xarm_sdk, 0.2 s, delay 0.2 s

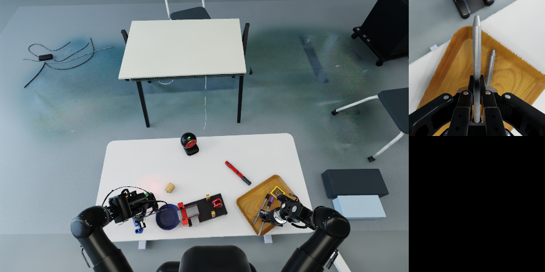R 276 -300 50, 4 25 -97, 45 86 24, 10. L 283 345 74, -12 22 -97, -90 -44 1, 38. Camera 79 -10 1292, 49 1 -87, -1 -100 -2
right.set_servo_cartesian([275.6, -299.5, 50.4, 166.1, -4.1, 153.6])
right.set_gripper_position(98)
left.set_servo_cartesian([282.6, 345.3, 73.7, 179.6, 14.4, -63.9])
left.set_gripper_position(374)

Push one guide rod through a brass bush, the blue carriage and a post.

right.set_servo_cartesian([323.1, -225.8, 93.1, 173.0, 0.6, 125.8])
right.set_gripper_position(0)
left.set_servo_cartesian([279.6, 261.4, 145.7, 182.7, -7.5, -68.7])
left.set_gripper_position(0)
